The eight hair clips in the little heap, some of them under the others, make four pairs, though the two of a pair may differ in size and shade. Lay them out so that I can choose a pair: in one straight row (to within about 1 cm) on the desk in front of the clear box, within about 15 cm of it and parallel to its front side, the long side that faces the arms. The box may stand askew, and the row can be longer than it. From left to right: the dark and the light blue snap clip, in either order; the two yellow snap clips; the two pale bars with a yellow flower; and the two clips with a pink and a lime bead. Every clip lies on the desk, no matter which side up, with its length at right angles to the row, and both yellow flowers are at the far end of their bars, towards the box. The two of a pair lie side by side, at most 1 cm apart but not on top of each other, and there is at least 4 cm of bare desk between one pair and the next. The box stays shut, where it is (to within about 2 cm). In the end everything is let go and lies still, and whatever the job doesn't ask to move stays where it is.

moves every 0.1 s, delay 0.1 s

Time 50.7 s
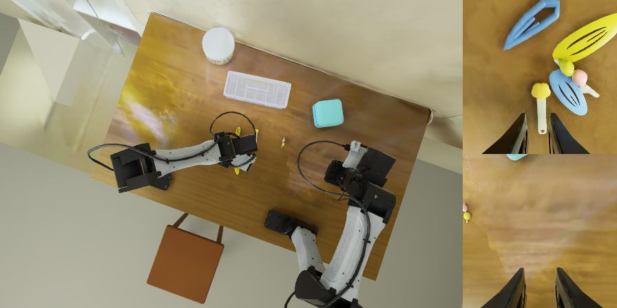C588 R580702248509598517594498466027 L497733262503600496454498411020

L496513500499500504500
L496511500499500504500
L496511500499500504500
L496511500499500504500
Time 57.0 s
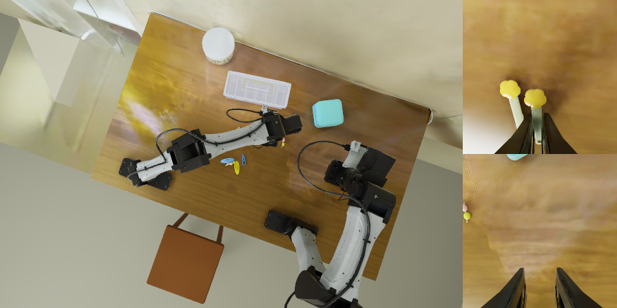C588 R580702248509598517594498466027 L528735277502600501598498479010

hold
L500498500
L499498500
L500498500
L500498500
L500497500
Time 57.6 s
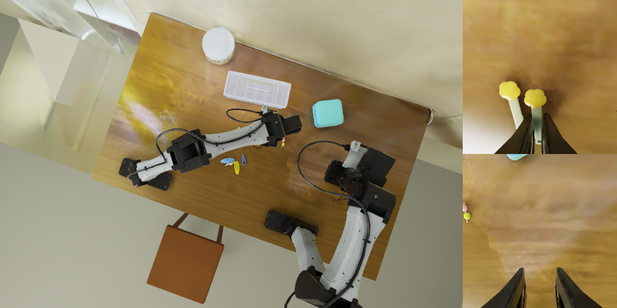C588 R580702248509598517594498466027 L528735277502600501598498478010

L500497500
L500497500500500499514
L500497500500500499507
L501497500
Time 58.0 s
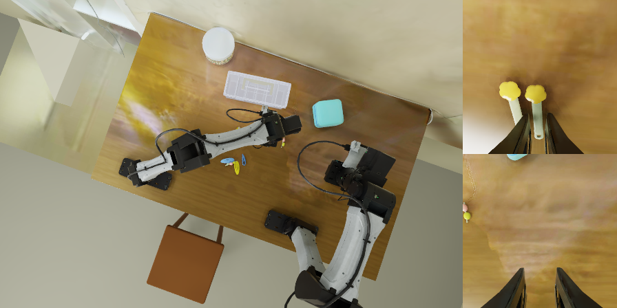C588 R580702248509598517594498466027 L528736277502600501598499478018

L501496501
L502495501
L501496500
L501496500
L502492500
L503488501501500497500
L504483501502500496500
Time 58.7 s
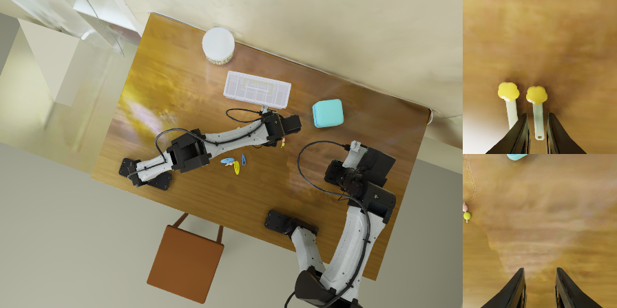C588 R580702248509598517594498466027 L528735277502600501598498478018

L504479501502500495500
L504478501500500499500
L503479500499500503500
L503485500499507502500
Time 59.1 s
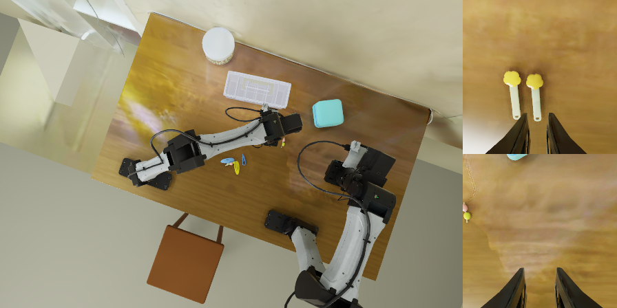C588 R580702248509598517594498466027 L528727278505600502597496478018

L501499498500514501500
L487510492499521504500
L478508488499525505500
L474501485500527502500
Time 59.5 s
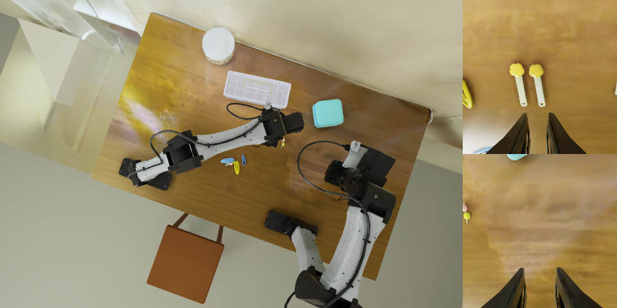C588 R580702248509598517594498466027 L526725277503600501594498466018

L475493484501528499500
L472493482501529499500
L472497480500530500500
L471501479500531501505
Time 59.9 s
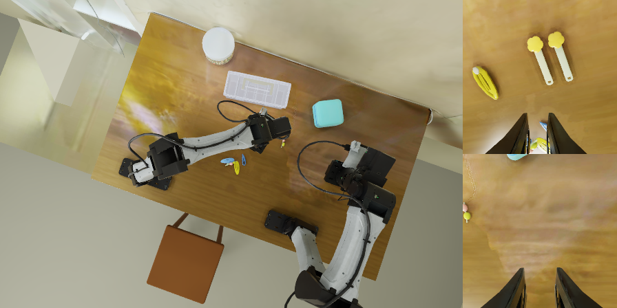C588 R580702248509598517594498466027 L517724273504600500582497443018

L471502479500531501505
L471501479500531501500
L472501479500531501500
L473501480500530501500
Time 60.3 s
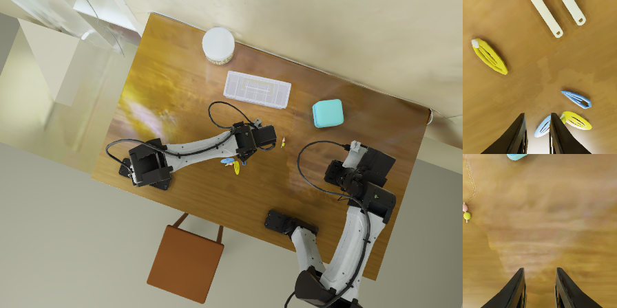C588 R580702248509598517594498466027 L508724268504600499565497424022

L472502481500530501500
L474502482501530501505
L477502484501528501500
L485502488501523501500
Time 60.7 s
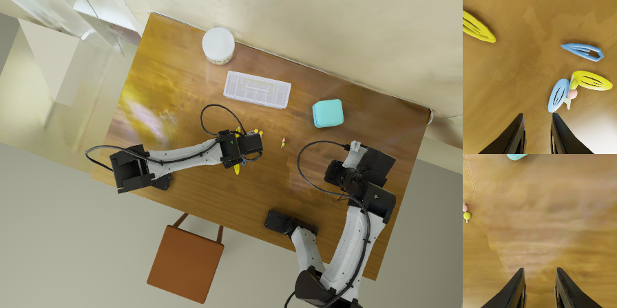C588 R580702248509598517594498466027 L498724262503600497542496409024

L488503490500522501500
L490503491500522501500
L493506490500517501500
L498508491501512501500
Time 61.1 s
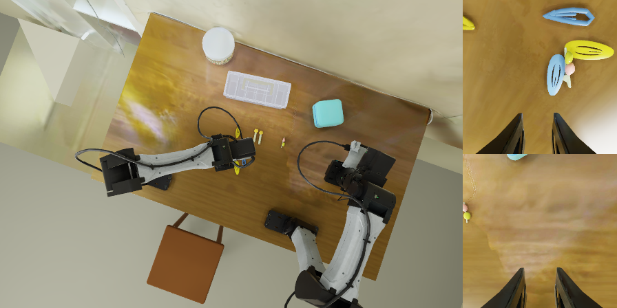C588 R580702248509598517594498466027 L493723259503600497519496402026

L500510491501507501500
L500510492500504502500
L500510493
L500512494
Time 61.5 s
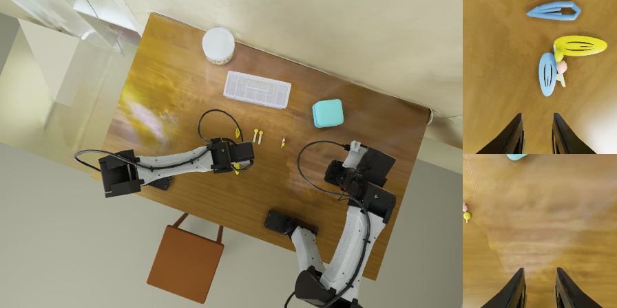C588 R580702248509598517594498466027 L493725257504600497512496401026

L499512495
L498511495500501503500
L498509496500501503500
L498509496500501503500
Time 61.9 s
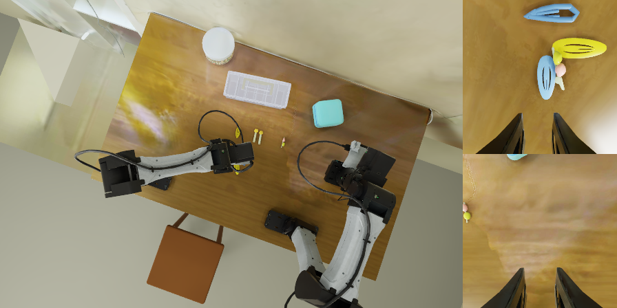C588 R580702248509598517594498466027 L493726257505600497511496401026

L498508496500501503500
L499508496500501503500
L499507497
L498507499
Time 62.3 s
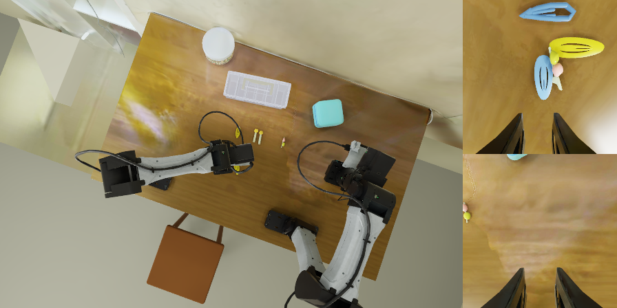C588 R580702248509598517594498466027 L493726256504600497510496401026

L499505500
L500502500
hold
hold
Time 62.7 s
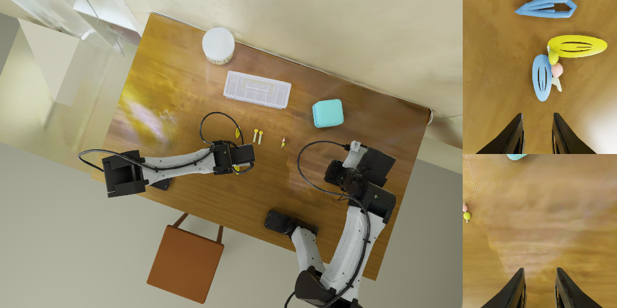C588 R580702248509598517594498466027 L493728256502600496510496401026

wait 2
L497509498500499500500
L494517496500498500500
L493521496
L496520497
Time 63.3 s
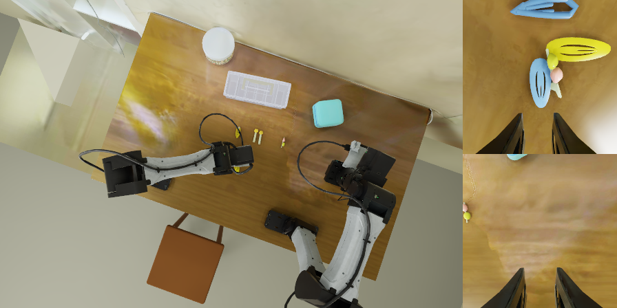C588 R580702248509598517594498466027 L492731255503600496511496401026

L499515499
L499512500
L499508500
L499505500
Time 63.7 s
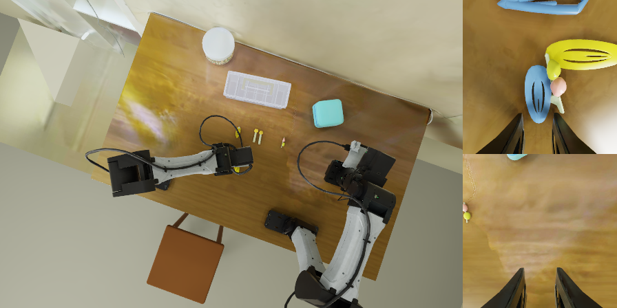C588 R580702248509598517594498466027 L492736255502600496512496401026

L498503500
L498502500
L498502500
L498502500
L498502500
L498502500
L498502500500499500495
L498502500500499500495
L498502500500500501495
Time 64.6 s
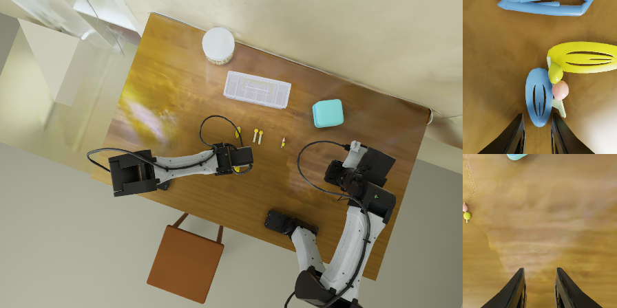C588 R580702248509598517594498466027 L493737255502600497512497401023

L498502500500500501495
L498502500500500501495
L498502499500500501495
L497502499500500501495
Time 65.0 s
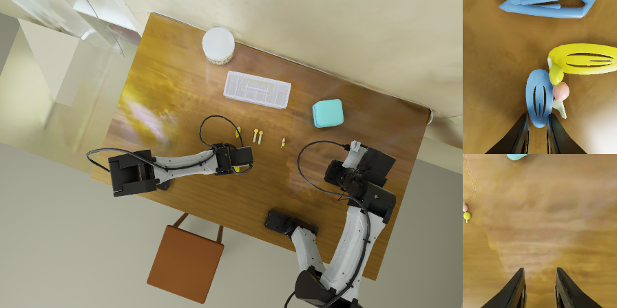C588 R580702248509598517594498466027 L493737255503600497512497401017

L497502499500500501495
L498502499500500501495
L497502499500500501495
L497502499499500501495
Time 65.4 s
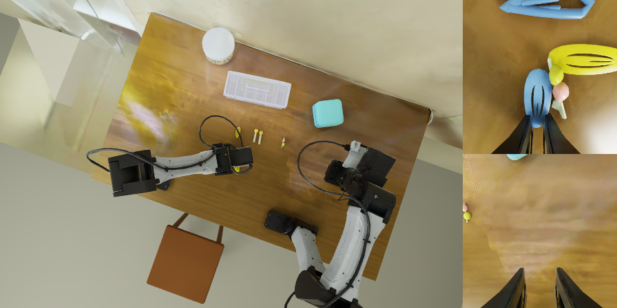C588 R580702248509598517594498466027 L493737255503600497512497401012

L497501499499500501495
L497502499500500501508
L493499499
L488496498
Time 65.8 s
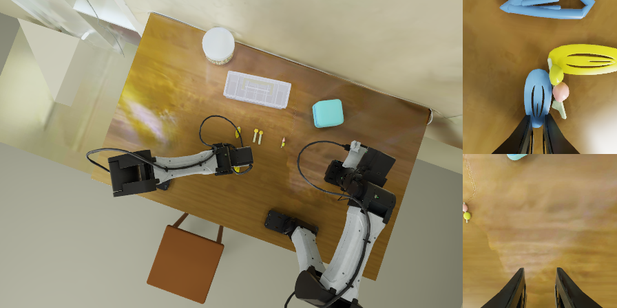C588 R580702248509598517594498466027 L493737255503600497512497401012

L491489499500500498500
L497481500501500495500
L502473500500500498500
L505465501500500501500
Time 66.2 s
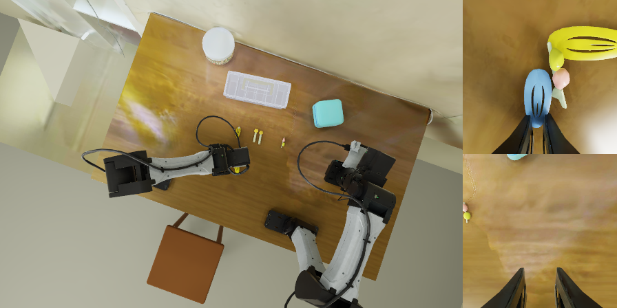C588 R580702248509598517594498466027 L489736254502600497513497401012

L512466505500493498500
L519470509501486493500
L511476513502480494500
L507477518502475494500
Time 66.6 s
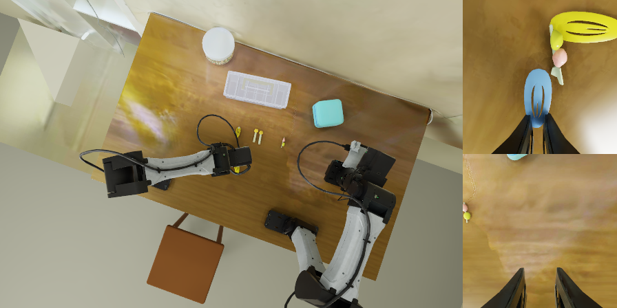C588 R580702248509598517594498466027 L488731254497600496519497402012

L506478524502473493500
L505478526502472493500
L504478526502472493500
L503479526503472493500
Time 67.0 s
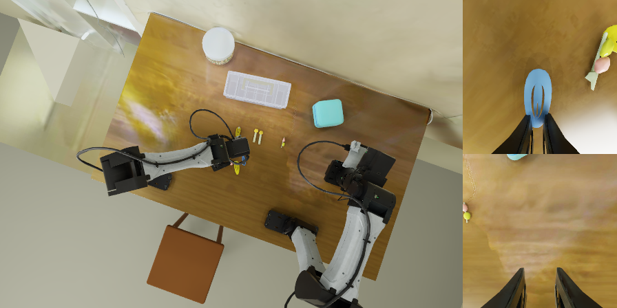C588 R580702248509598517594498466027 L486731261497600497544498410012

L502480527503472493500
L501481527503471493500
L500482527502471494500
L499483526502472494500
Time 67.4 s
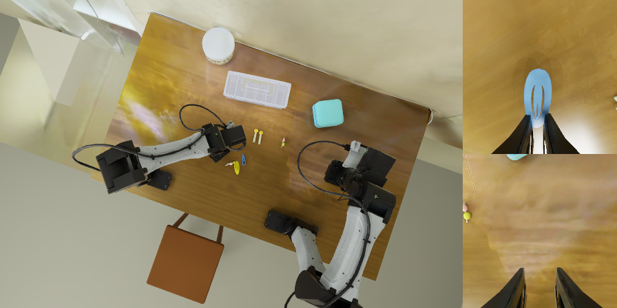C588 R580702248509598517594498466027 L484730268499600497567499426012

L499483526503472494500
L499483526503472495500
L499483526503472495500
L501483525503472494500
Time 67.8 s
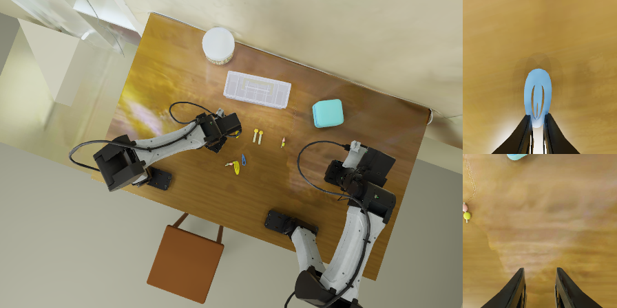C588 R580702248509598517594498466027 L480730275499600498585500448012

L504483519503480494500
L506483516503481495500
L507483515503480495500
L506486515503484495500
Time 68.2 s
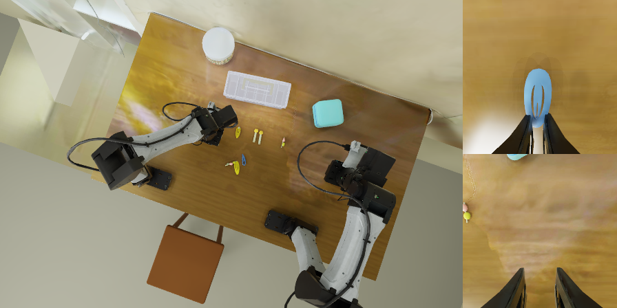C588 R580702248509598517594498466027 L478730279499600499595501468012

L506488514503490495500
L506491513503495495500
L505493512502497495500
L505495511502498496500
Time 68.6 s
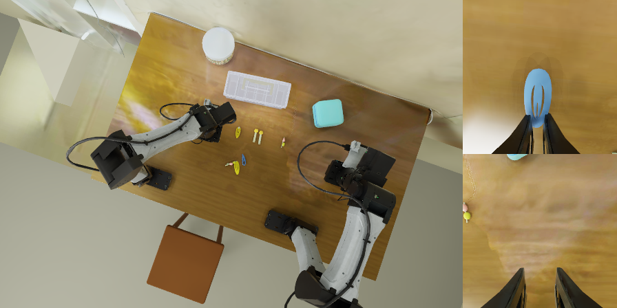C588 R580702248509598517594498466027 L477730281499600499597501477012

L503498509501498497500
L502499507501499497500
L501498505
L500497504
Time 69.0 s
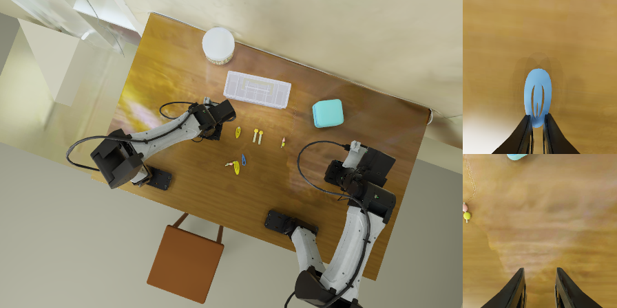C588 R580702248509598517594498466027 L478730283502600501598499478012

L501495504
L502495504
L502495504
L502495504
L503495503
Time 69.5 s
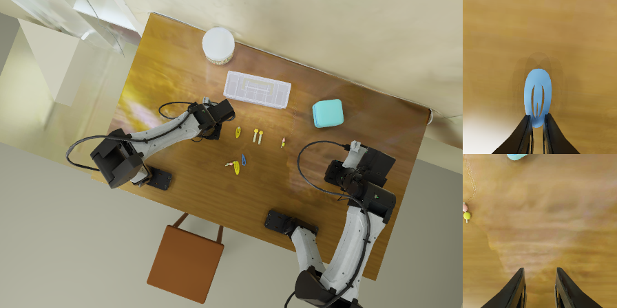C588 R580702248509598517594498466027 L477731283501600501598499479012

L503495503
L503495502
L503495502
L503495502
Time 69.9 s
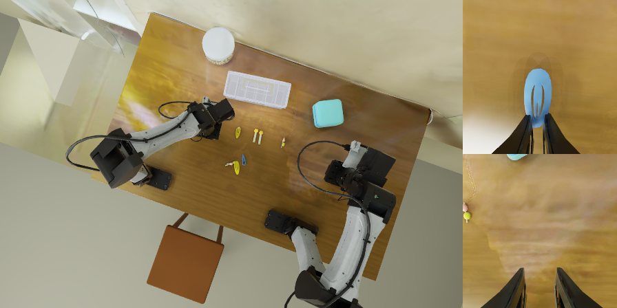C588 R580702248509598517594498466027 L477731284501600501598499479012

L503495502
L503495502
L503496502
L503497502
L501498501
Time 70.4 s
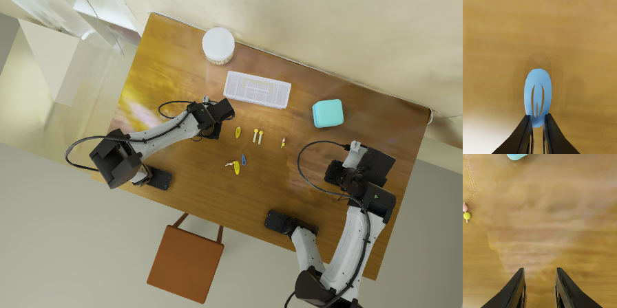C588 R580702248509598517594498466027 L478730284503600501598498479012

hold
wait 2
L498508500
L496516500500501501500
L495519499
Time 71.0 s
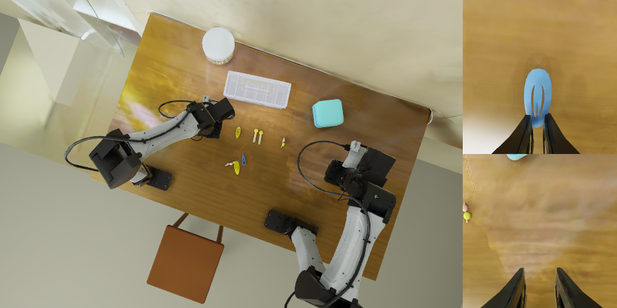C588 R580702248509598517594498466027 L479730285505600503598496479012

L491523496498501504500
L490523495497500505500
L489522494496500506500
L488521492496500506500
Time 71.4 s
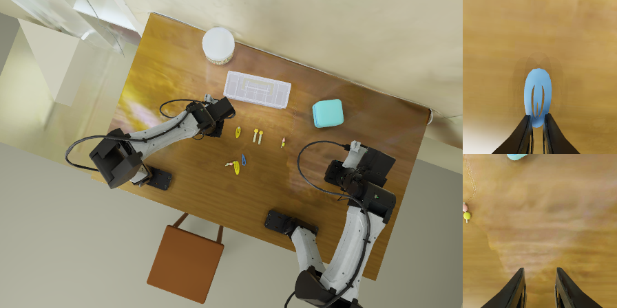C588 R580702248509598517594498466027 L480731286508600505597493478012

L488519492496500506500
L488518492496500506500
L488518492496500506500
L488518492496500506500
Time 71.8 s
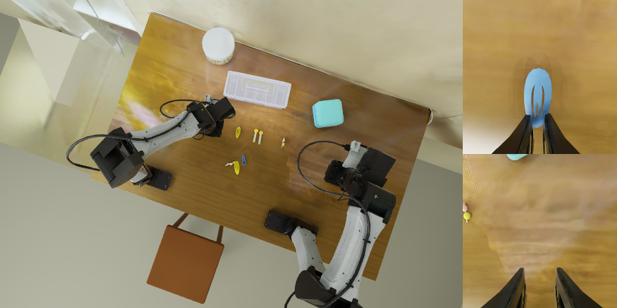C588 R580702248509598517594498466027 L480732286507600504597494478012

L491514494497500504500
L495507497
L498502499
L499501500500500501514
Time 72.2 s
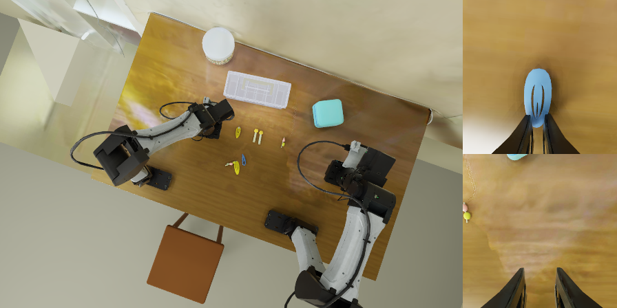C588 R580702248509598517594498466027 L477736285503600501598498479012

L500501500500500500514
L500501500500500500508
hold
hold
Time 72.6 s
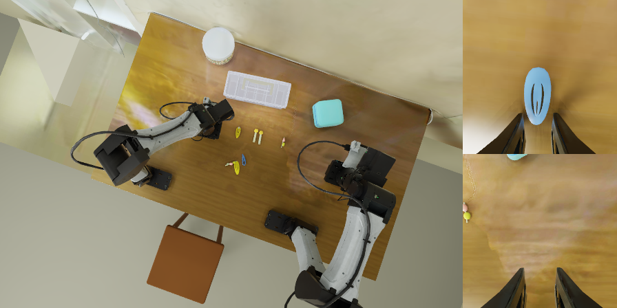C588 R580702248509598517594498466027 L477736285503600501598498479025

hold
L502492501502500498500
L505485503504500495500
L505477503502500498500
L505469503500500500500
L513468500500497499500
L524470500503495496500
L530474490503491496500
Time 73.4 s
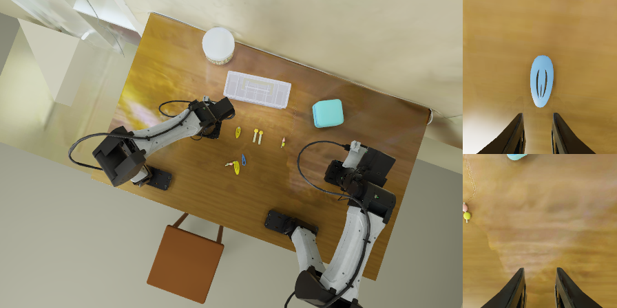C588 R580702248509598517594498466027 L477731284500600499598500479025

L537476480503490497500
L531482484502490497500
L531489483502489498500
L532493479501488499500
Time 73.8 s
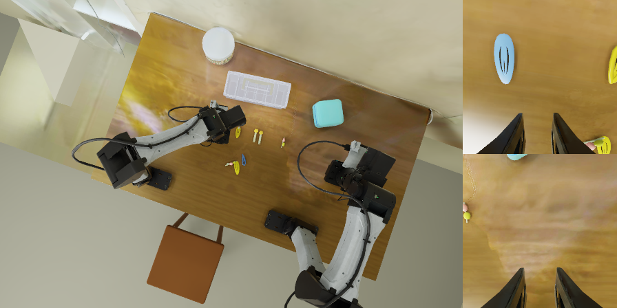C588 R580702248509598517594498466027 L485726279502600501599498484025

L533493478501490498500
L535492477502489498500
L536492476501488498500
L535493478501489498500
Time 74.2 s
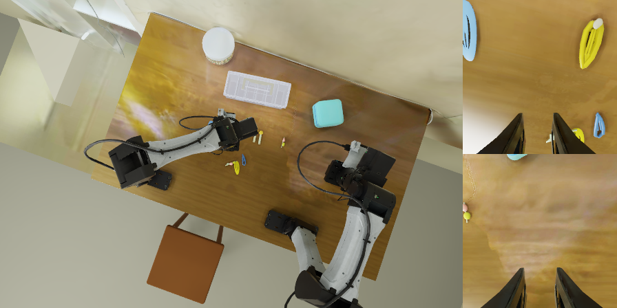C588 R580702248509598517594498466027 L494726271501600501600499493025

L533493477501488498500
L531493478501488499500
L530492479501489498500
L521493487501491498500
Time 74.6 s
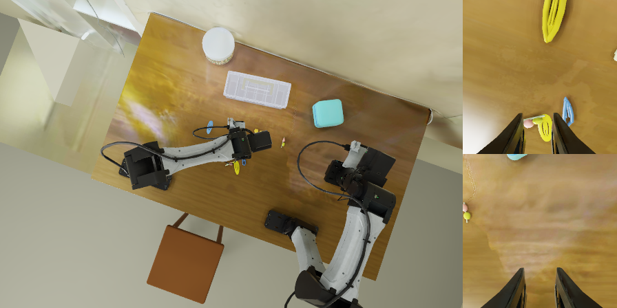C588 R580702248509598517594498466027 L504726264501600501600499501025

L518493489501491498500
L517493490501491499500
L518493488501492499500
L513497489501495499500
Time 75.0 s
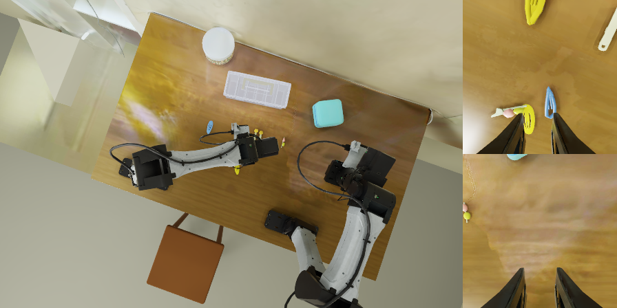C588 R580702248509598517594498466027 L508726260501600502600499509025

L510499491501496498500
L508500492501498498500
L506501493
L505504493
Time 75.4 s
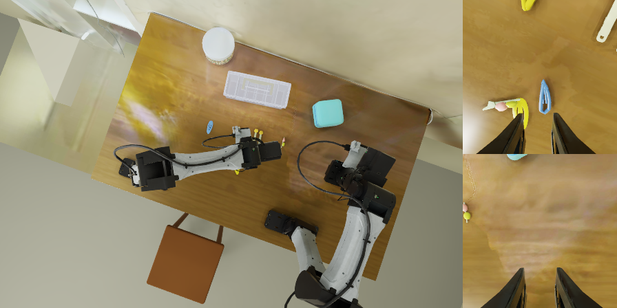C588 R580702248509598517594498466027 L509726258501600502599499512025

L503507493
L501507494
L499505495
L499503496
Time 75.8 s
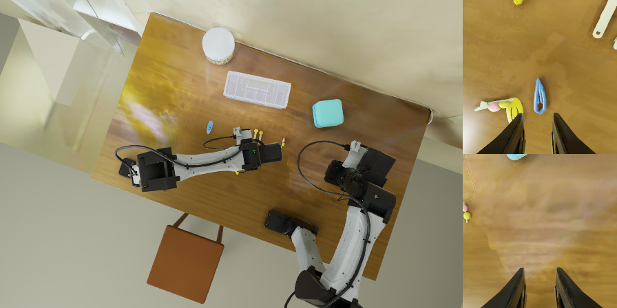C588 R580702248509598517594498466027 L510727257502600502599498512025

L500502496
L500502496
L500502497
L500501498
